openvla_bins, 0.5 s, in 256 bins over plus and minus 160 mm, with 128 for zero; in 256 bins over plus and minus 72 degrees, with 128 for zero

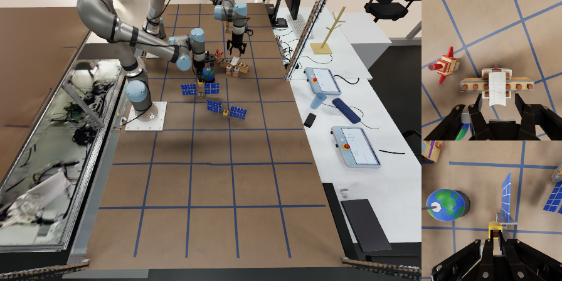R -71 -417 1227, 0 49 87, 5 87 -49, 13. L 183 -630 1321, 2 49 87, 93 32 -20, 68. Camera 991, -1 -49 -87

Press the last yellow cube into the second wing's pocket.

127 128 128 128 128 128 0 128 128 128 128 128 128 196
